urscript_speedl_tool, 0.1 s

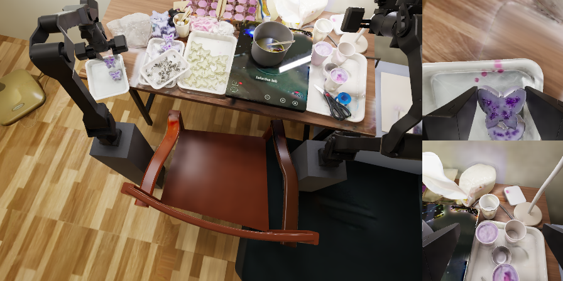R 477 547 588, 9 62 78, 99 -2 -10, 86. L -399 804 646, -4 99 15, 97 0 26, 45. Camera 851, 2 94 34, 100 -2 0

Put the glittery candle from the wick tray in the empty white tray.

speedl(in_tool([0.000, 0.000, 0.000, 0.00, 0.00, 0.00]), a=5) # right
rq_move(1) # right
speedl(in_tool([-0.014, 0.005, 0.047, 0.00, 0.00, 0.00]), a=5) # left
rq_move(136) # left
